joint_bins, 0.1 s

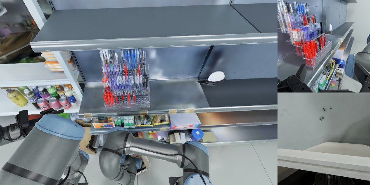R joints -17 -184 -99 5 101 -41, 200 48 68, -21 -8 -97, 90 37 -22, 13. L joints -19 -75 -125 -146 47 169, 326 290 884, 41 -89 -18, -91 -42 0, 88. Camera -44 -58 1525, 62 -3 -78, -5 -100 -1

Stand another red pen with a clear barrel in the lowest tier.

128 128 128 128 128 128 40 128 128 128 128 128 128 255
